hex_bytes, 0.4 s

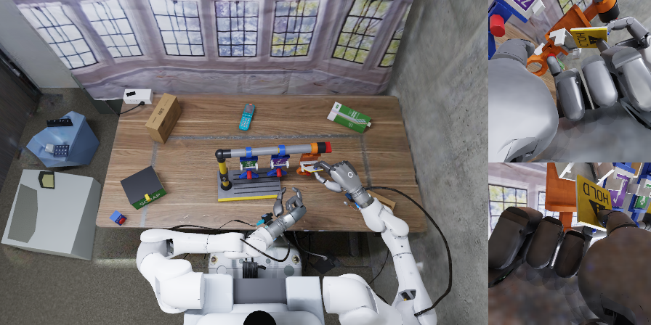R 244 1100 487, -76 48 44, -6 63 -78, 3, tips -45 -154 233, -44 -165 232, -21 -141 139, -5 -146 136, 10 -155 126. L 155 1172 438, -3 -8 100, 100 -4 2, 22, tips -45 147 226, -45 178 225, -19 148 133, 3 148 132, 18 157 122. Camera 1387, -2 90 43, 100 2 0

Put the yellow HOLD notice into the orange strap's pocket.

84A7A5859800800800FFF800800800800800800800800800800800800800800800800800800800800800BF9800800800800800800800800800800800800800800800
